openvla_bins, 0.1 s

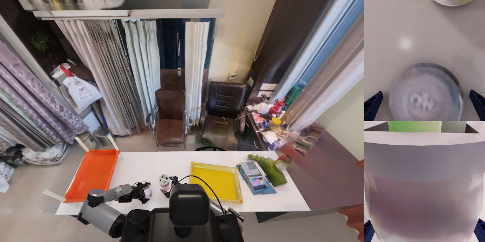R -144 515 1127, -91 -18 39, 40 -66 64, 103. L -298 620 1180, 45 42 79, 47 65 -60, 103. Camera 1302, 2 -69 -72

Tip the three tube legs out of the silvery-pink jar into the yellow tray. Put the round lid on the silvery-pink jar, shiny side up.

128 128 128 128 128 128 156 129 128 128 128 129 127 156
